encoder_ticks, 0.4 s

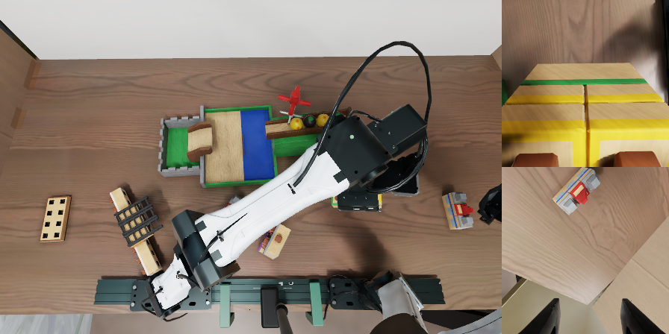R joints -58 63 79 -76 0 -109, 126 -453 294, 26 -41 -87, 71 -53 47, 37. L joints -61 123 135 -82 11 34, 211 -173 259, 0 -38 -93, -99 9 -4, 63. Camera 60 37 806, 34 2 -94, 0 -100 -2
1390,2768,2946,1180,2042,806,37,1355,3450,3579,1111,2168,2439,63

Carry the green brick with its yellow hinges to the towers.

1390,2768,2946,1180,2042,806,37,1294,3509,3587,1133,2147,2485,50
